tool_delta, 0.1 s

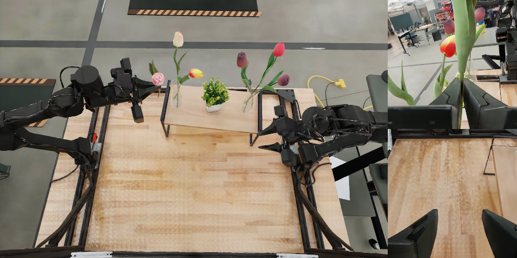R 227 710 289, -81 58 1, 1 0 100, 40. L -104 596 417, 95 10 30, 27 25 -93, 3. Camera 1014, 1 91 42, 100 -1 0

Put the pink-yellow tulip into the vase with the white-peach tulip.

R500500500500500500501 L508441504518508469497
